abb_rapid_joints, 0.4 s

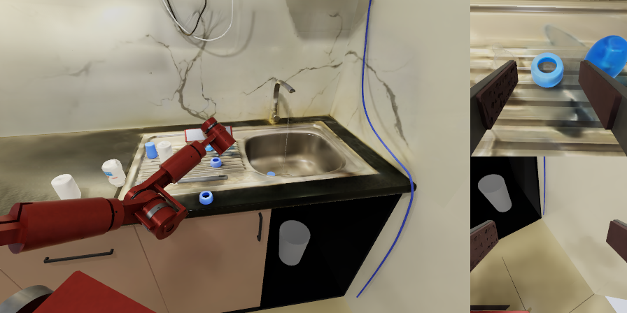R joints 79 -103 -67 -121 13 63 -30, 415 -361 -113, 74 -2 -67, -1 -100 2, 94. L joints -144 -99 106 -49 32 70 -54, 803 442 60, 67 41 -62, 53 -85 1, 53. Torso joints 589. Base. Head 23 34. Camera 101 21 529, 76 33 -56, 39 -92 -1
T_ROB_R: MoveAbsJ [79.4,-103.2,-67.2,-121.0,13.0,62.8,-29.7], vmax, fine, tool0;
T_ROB_R: g_MoveTo 94.0;
T_ROB_L: MoveAbsJ [-144.5,-99.0,106.1,-48.7,31.9,69.8,-53.6], vmax, fine, tool0;
T_ROB_L: g_MoveTo 53.2;
Set_torso [589.1];
Set_base [0.0,0.0,0.0];
Set_head [22.8,34.2];

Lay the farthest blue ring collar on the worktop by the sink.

T_ROB_L: MoveAbsJ [-145.4,-98.7,104.2,-46.5,32.3,66.8,-52.1], vmax, fine, tool0;
T_ROB_L: g_MoveTo 53.9;
Set_base [-0.2,0.0,0.0];
